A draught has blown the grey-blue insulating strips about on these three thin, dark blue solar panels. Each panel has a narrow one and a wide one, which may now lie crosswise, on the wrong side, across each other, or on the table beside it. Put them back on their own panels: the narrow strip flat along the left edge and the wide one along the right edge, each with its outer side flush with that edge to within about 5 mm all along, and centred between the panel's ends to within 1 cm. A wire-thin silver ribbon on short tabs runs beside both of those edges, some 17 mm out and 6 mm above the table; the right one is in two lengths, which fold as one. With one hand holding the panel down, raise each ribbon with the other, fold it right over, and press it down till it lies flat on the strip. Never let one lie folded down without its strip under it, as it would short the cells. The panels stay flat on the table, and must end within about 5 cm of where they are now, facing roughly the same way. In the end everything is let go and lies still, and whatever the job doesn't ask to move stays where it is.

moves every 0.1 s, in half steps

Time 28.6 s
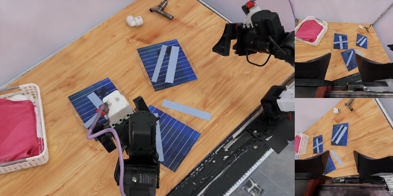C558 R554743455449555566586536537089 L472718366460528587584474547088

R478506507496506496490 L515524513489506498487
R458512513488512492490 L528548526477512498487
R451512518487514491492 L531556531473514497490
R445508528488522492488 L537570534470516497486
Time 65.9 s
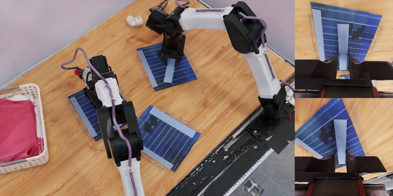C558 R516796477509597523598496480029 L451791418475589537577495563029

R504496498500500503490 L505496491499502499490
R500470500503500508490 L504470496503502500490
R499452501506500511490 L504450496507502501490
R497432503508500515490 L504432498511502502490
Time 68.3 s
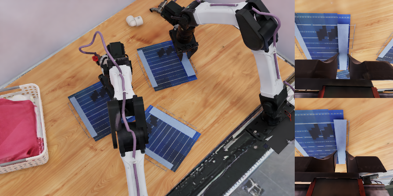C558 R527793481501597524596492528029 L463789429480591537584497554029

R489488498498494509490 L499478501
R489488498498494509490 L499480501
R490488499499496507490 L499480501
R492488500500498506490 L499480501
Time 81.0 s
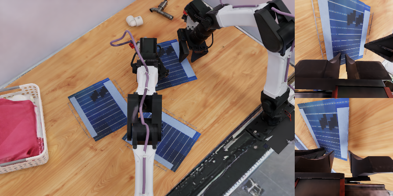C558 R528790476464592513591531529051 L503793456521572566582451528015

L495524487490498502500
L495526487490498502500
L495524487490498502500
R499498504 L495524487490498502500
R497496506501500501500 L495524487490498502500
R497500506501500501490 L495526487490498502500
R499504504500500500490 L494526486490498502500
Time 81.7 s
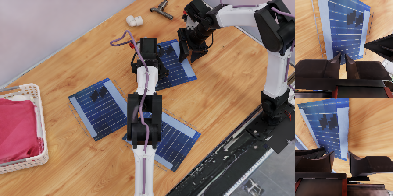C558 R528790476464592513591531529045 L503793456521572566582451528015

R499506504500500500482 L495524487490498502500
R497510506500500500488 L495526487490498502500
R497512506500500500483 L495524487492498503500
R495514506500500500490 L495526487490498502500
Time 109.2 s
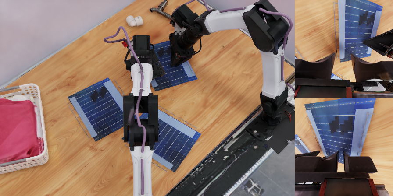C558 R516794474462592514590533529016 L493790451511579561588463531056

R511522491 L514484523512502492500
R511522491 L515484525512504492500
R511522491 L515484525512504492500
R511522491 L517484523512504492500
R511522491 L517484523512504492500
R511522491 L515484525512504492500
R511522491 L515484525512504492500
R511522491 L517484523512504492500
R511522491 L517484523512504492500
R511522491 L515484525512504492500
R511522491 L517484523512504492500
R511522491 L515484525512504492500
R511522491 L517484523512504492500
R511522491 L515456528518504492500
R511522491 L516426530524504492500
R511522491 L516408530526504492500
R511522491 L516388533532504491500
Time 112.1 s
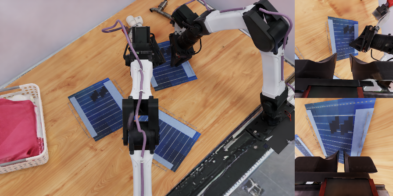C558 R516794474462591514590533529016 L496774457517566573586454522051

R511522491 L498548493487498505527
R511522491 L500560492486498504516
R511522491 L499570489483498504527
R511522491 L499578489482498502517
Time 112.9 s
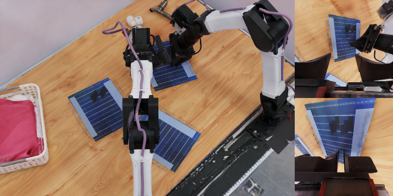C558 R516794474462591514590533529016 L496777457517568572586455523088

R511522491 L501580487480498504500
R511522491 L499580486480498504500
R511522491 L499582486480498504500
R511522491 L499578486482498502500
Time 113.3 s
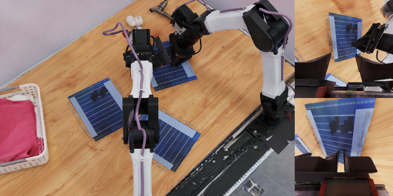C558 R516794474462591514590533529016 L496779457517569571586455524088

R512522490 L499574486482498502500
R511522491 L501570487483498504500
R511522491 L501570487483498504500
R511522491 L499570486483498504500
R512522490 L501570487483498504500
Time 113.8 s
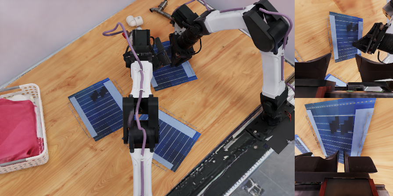C558 R516794474462591514590533529016 L495781456516570570586456525088

R511522491 L501564487485500502500
R511522491 L502546489487500502500
R511522491 L502518491493500502500
R511522491 L503496497
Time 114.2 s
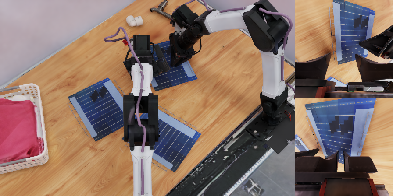C558 R516794474462591514590533529016 L495789454515575565586459528088

R512522490 L503486503
R511522491 L503486503
R511522491 L500486503
R511522491 L500486506
R511522491 L500486506
R511522491 L499486504
R511522491 L499486504
R511522491 L500486506
R511522491 L500486506
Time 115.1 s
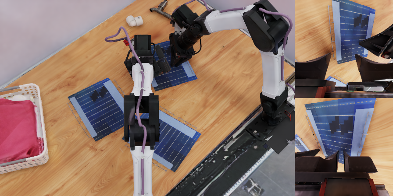C558 R516794474462591514590533529016 L496789454515575564587459528088

R511522491 L499488504
R511522491 L499492501
R512522490 L500494500
R511522491 L500496500
R511522491 L499494501503500500492
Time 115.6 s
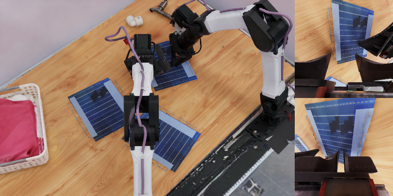C558 R516794474462591514590533529016 L496788455515575565587459528087

R511522491 L500494503503500500492
R511522491 L499490507506500500493
R511522491 L502488510507502498500
R511522491 L502486513510502498500
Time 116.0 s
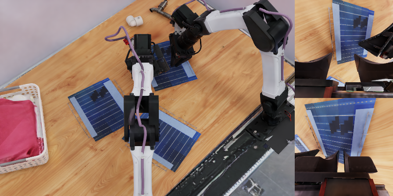C558 R516794474462591514590533529016 L495788455514575565587459528080

R512522490 L501484517510502498500
R511522491 L502484518511502499495
R511522491 L502482518511502499495
R511522491 L502482518513502498493
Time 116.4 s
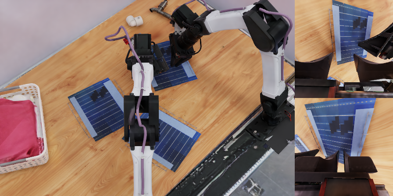C558 R516794474462591514590533529016 L495788455514574566587459528075

R511522491 L502482518513502498500
R511522491 L502484515510502498493
R511522491 L504484514510502498495
R511522491 L503486511508502497500
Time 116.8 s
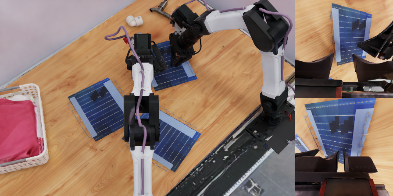C558 R516794474462591514590533529016 L495787456514573567587458527067

R511522491 L503486511508502497500
R511522491 L503488508507502498500
R511522491 L502492504
R511522491
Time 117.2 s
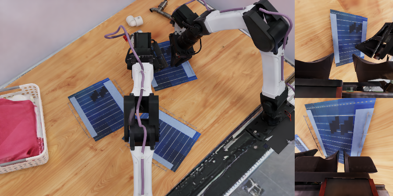C558 R516794474462591514590533529016 L495785458515570570587457525067

R512522490 L501504496
R512522490 L500510494
R512522490 L500512494
R511522491 L498508496
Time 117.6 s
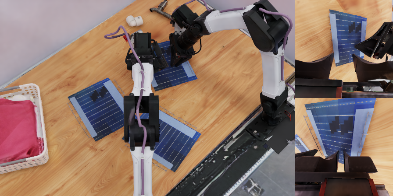C558 R516794474462591514590533529016 L496785458515570570587456525067

R512522490 L500506497
R511522491 L500506497
R511522491 L499506499
R511522491 L500506497
R512522490 L499506499
R512522490 L500506494496500499511
R512522490 L500504492494500500511
R511522491 L499510486492500500508
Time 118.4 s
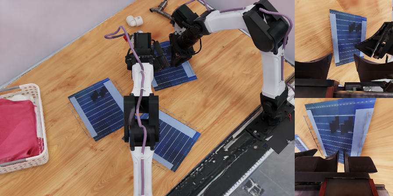C558 R516794474462591514590533529016 L496785458515570570587456525078

R511522491 L499512480489500501500
R512522490 L499512480489500501500
R511522491 L498514479487500499500
R512522490 L499514477487500499500
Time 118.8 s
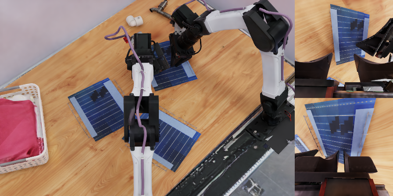C558 R516794474462591514590533529016 L496787456515572567587457526078

R511522491 L498512479489500501500
R512522490 L501510482489500501494
R511522491 L501510482490500499494
R512522490 L501508484492500500484
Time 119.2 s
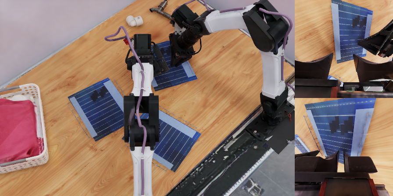C558 R516794474462591514590533529016 L496788454515575565587458528071

R512522490 L499506489494500500488
R512522490 L499506489494500500478
R511522491 L498504490494500500486
R511522491 L500504492494500500478
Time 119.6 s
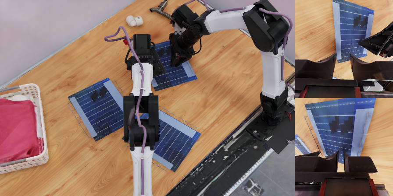C558 R516794474462591514590533529016 L495788454515575564587459529046

R512522490 L502504491494500500487
R512522490 L501504493496500499491
R511522491 L503500497
R511522491
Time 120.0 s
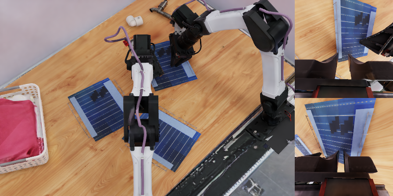C558 R516794474462591514590533529016 L495788452515577562586459529035

R512522490
R512522490
R511522491 L502496504
R511522491 L502496504
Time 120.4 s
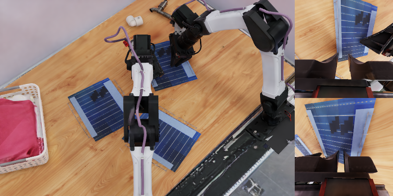C558 R516794474462591514590533529016 L495789452515577562586459529035

R511522491 L502496504
R512522490 L502496504
R512522490 L502496504
R512522490 L502498504
R512522490
R511522491
R512522490
R512522490 L501510501499502501500
R511522491 L503520500
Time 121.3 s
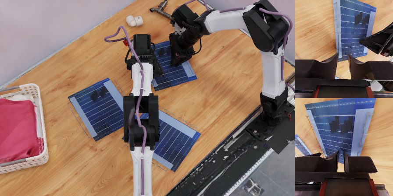C558 R516794474462591514590533529016 L495788452515577563586459529035

R511522491 L501528499496502502500
R512522490 L501530496
R512522490 L501536496494500500492
R512522490 L501542496493500502492
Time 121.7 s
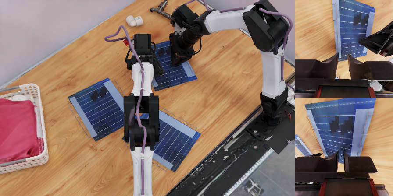C558 R516794474462591514590533529016 L496788453515576563586459529030

R512522490 L501548496492502500494
R511522491 L501550496492502500494
R512522490 L501554496492502500495
R512522490 L500550494492500500492
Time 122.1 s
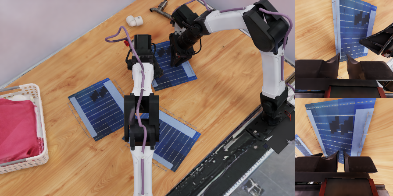C558 R516794474462591514590533529016 L496789453516577562586459529022

R512522490 L500544494493500502495
R512522490 L500540494493500502494
R512522490 L500538494494500500500
R512522490 L498538496494500500500
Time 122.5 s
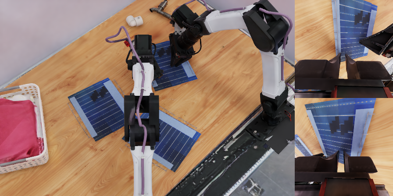C558 R516794474462591514590533529016 L496789453516577562586459529016

R512522490 L498538496494500500500
R512522490 L498536496
R512522490 L497532494
R512522490 L495524493
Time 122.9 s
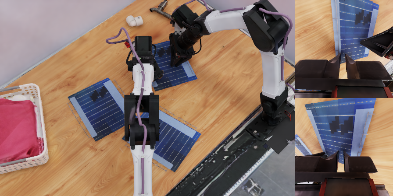C558 R516794474462591514590533529016 L497791453517577562586458529016

R512522490 L494520492494500503500
R511522491 L495520490494500503500
R512522490 L495520490494500503500
R512522490 L495518490494500503500
R512522490 L495518490494500503500
R512522490 L497518489494500503500
R512522490 L495518490494500503500
R512522490 L497516489494500503500
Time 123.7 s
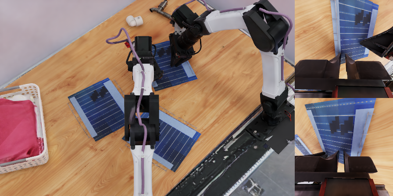C558 R516794474462591514590533529016 L497792453517577562586458529015

R512522490 L497516489493500502500
R512522490 L497516489493500502500
R511522491 L495516490494500503500
R512522490 L497516489493500502500
R512522490 L495516490493500502500
R512522490 L495514490494500503500
R512522490 L497514489494500503500
R512522490 L497516489493500502500
R504488496501500501500 L499470499504500501500
R497456503507500507500 L500426506514500502500
R496428504510500512500 L500390506520500502500
R493400505516500518500 L500356508526500502500
R495404506515500516500 L500358508526500502500
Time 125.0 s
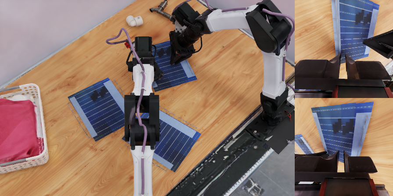C558 R515789475459589517589535530016 L496791452515577562587460530015

R497410503515500516500 L504334514531502499500
R501442499509500508500 L507342520532502497500
R504462496 L508352521532504497500
R504454496506500505500 L508338521535502497500
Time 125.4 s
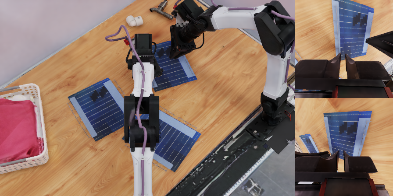C558 R514783475455587520587537532016 L496786452514576563587460529015

R504456496506500505500 L508350521534502496510
R503456497506500505500 L509354519532502497510
R503456497506500505500 L489350503527502494507
R504460496 L467346486522500493500
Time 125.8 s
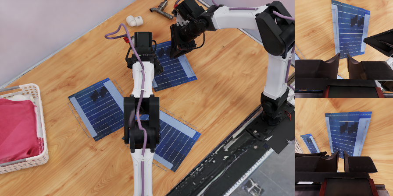C558 R514782475455587521587538532016 L495782451514575564587460528025

R504460496 L468352487521500495500
R503460497 L477360495524500495500
R504458498504500504500 L477362495522502493500
R481452480502498504500 L468380482518502492511
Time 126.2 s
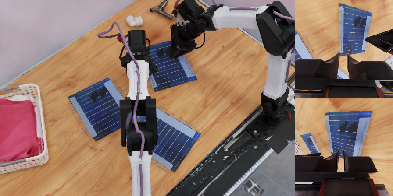C558 R515782475455587521587538532016 L490778448512577563587461531026

R457446461502494504500 L450388466514502491511
R440438451500494506500 L439390460517500491508
R429442447500494506500 L433392461517500491511
R432456449499496504500 L442396463518500492511
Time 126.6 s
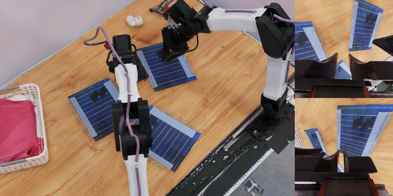C558 R505776466452586518584539537016 L480779439512581558585461537042

R438474449497498500500 L450400466518502492508
R437486448494498497500 L450406463515504492511
R435488446494498497500 L447408463515504492511
R435484449496500499500 L445410466515502492507
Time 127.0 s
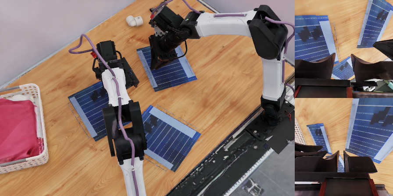C558 R494777456452587513583540540016 L470780431512584554583462541056

R435482449497500500500 L444414463515502492511
R434484448497500500500 L446416464514502494511
R434484451494498500500 L449416464515504495508
R434488451494498500500 L447418466515504495511
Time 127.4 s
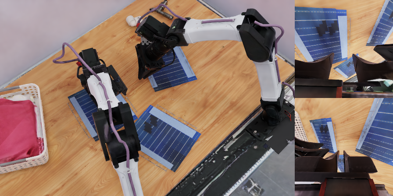C558 R483777446452587509581540543016 L459782423513586549581462546069

R434490451496498499500 L447418463515504495510
R435490449496498499500 L446418464515502495507
R434490445496498499500 L445422466514502496511
R436492445496498499500 L445426466514502496511
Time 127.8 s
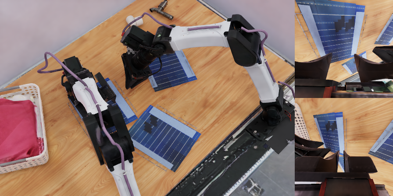C558 R472779437452588505579541545016 L449783415513589544579463550084

R438494449496498499500 L447430466514504496508
R441502452496498499500 L449442470513502495500
R448508459496498499500 L456450477511502497500
R459508465496498499500 L464456483511502497500
